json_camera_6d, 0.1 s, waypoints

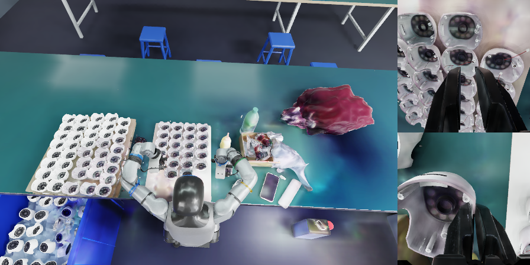R 129 206 1171, 9 57 82, -99 -7 15, 4. L -195 165 1105, 22 54 81, -98 9 20, 14. Camera 1181, 3 -54 -84
{"right": {"position": [0.129, 0.206, 1.171], "rotation": [-0.140, 0.821, -0.554, -0.986, -0.066, 0.153], "gripper": 0.004}, "left": {"position": [-0.195, 0.165, 1.105], "rotation": [-0.034, 0.836, -0.547, -0.976, 0.091, 0.200], "gripper": 0.014}}

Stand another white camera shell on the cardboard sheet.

{"right": {"position": [0.110, 0.213, 1.163], "rotation": [0.137, 0.824, -0.549, -0.986, 0.166, 0.004], "gripper": 0.000}, "left": {"position": [-0.194, 0.164, 1.104], "rotation": [-0.042, 0.838, -0.544, -0.976, 0.082, 0.202], "gripper": 0.013}}
